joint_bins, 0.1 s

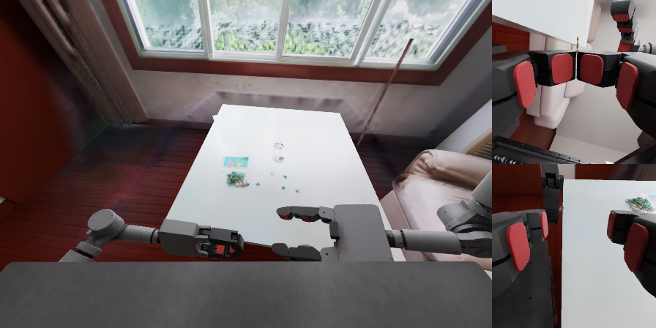R joints 10 60 74 112 -102 -71 -19, 348 -118 86, 23 86 -45, 97 -24 3, 106. L joints -79 -79 107 -102 -88 76 -7, 314 -1 21, -7 -98 -16, 6 -16 98, 1. Torso joints 474. Base. Camera 139 -1 665, 67 0 -75, 0 -100 0

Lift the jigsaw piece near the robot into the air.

128 128 128 128 128 128 128 255 131 130 127 117 128 128 125 0 128 128 128 128
